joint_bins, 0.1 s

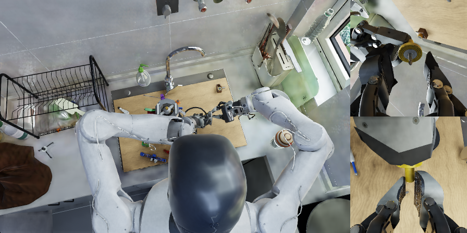R joints 20 -54 -53 -71 -58 -33 -59, 440 -109 130, -14 90 -42, 90 29 32, 11. L joints -25 -71 33 -111 107 -25 -18, 421 -79 156, 47 -57 -68, 28 82 -50, 36. Camera 50 48 1243, 32 1 -95, 1 -100 -1

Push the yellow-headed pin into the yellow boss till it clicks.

128 128 128 128 128 128 128 0 125 132 128 123 128 127 128 76
